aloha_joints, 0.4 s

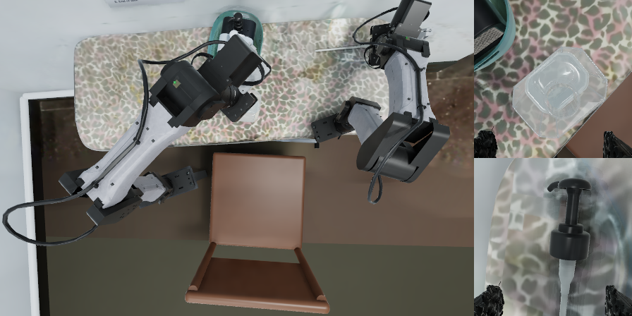R joints -36 58 28 -30 6 68, 187 -467 74, 34 -38 -86, -88 19 -43, 54. L joints -67 96 105 -80 0 -1, 144 -19 259, 13 -29 -95, -92 -40 0, 55. Camera -6 0 849, 2 6 -100, -34 -94 -6
[-1.166, 1.675, 1.828, -1.395, -0.003, -0.011, 0.59, -0.620, 1.006, 0.490, -0.522, 0.096, 1.187, 0.57]

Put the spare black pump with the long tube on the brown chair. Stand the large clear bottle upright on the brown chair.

[-1.193, 1.701, 1.697, -1.275, -0.009, -0.020, 0.58, -0.631, 1.303, 0.599, -0.527, 0.093, 1.193, 0.57]
